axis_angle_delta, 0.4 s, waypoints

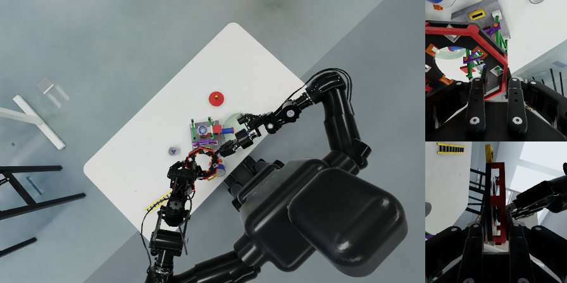R 296 61 271, 23 96 -19, -22 24 95, 25. L 351 151 275, 40 -48 -78, 82 57 7, 28. Camera 274 85 1173, 8 -6 -99, -69 -73 -1

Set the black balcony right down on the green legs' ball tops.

right position: 0.0 0.2 0.3; rotation: 0.79 -0.50 0.36 0.6; gripper: 0.0
left position: -0.1 0.0 -0.1; rotation: -0.63 -0.76 -0.17 0.1; gripper: 4.8
